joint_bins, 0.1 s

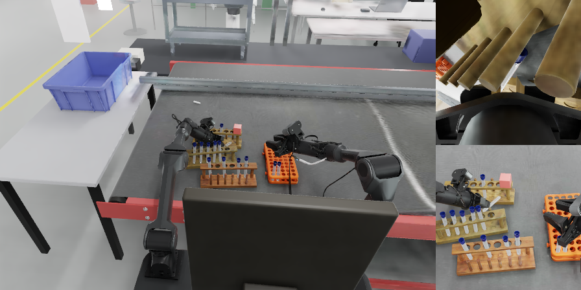R joints 10 83 -46 -71 -35 54, 378 -105 202, 66 69 -30, -73 69 0, 31. L joints -4 150 -134 -46 63 38, 566 99 31, 25 -68 -69, 53 69 -49, 22. Camera -548 135 927, 78 -2 -63, -2 -100 0

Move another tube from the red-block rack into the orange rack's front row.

128 128 128 128 128 128 101 127 129 125 130 129 131 69
